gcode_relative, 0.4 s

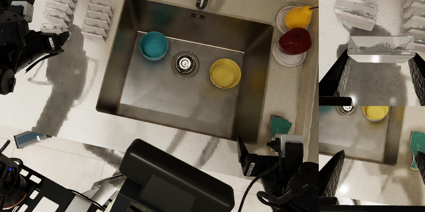R 348 -179 353, 65 28 -71, 40 -92 0, 89. L 377 432 293, 71 14 -69, 34 -92 17, 68. Camera 241 33 903, 14 7 -99, 45 -89 0

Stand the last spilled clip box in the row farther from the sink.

T2 G91 G1 X18.8 Y36.8 Z-20.0 A9.8 B-4.8 C-8.1 S54.5
